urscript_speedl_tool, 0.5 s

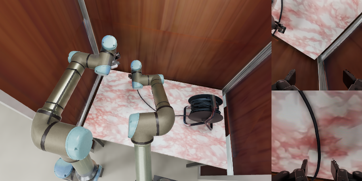R 8 1109 753, 1 96 28, -100 0 5, 47. L -183 813 693, -17 91 37, -91 0 -42, 87. Camera 1181, 0 87 50, 100 0 0

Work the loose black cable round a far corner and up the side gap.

speedl(in_tool([0.000, -0.001, 0.094, -0.01, 0.01, 0.00]), a=5) # right
rq_move(151) # right
speedl(in_tool([0.000, 0.000, 0.000, 0.00, 0.00, 0.00]), a=5) # left
rq_move(1) # left
